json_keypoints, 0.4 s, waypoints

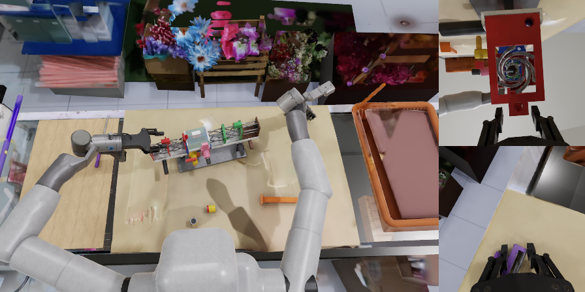R 655 -443 45, 25 -55 -79, -90 -44 1, 28. L 479 153 194, 20 -90 -38, 98 22 0, 43. Camera 41 -40 1125, 40 -1 -92, -3 -100 -1
{"right": {"points": [624.5, -376.7, 140.6, 676.4, -432.7, 45.0, 633.6, -453.3, 45.7]}, "left": {"points": [454.8, 261.5, 240.1, 509.5, 159.9, 194.6, 448.4, 146.4, 194.4]}}

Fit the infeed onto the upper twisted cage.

{"right": {"points": [602.5, -390.4, 142.6, 657.2, -439.8, 47.4, 642.2, -453.0, 47.8]}, "left": {"points": [454.6, 261.5, 239.9, 509.5, 160.0, 194.5, 448.4, 146.4, 194.1]}}
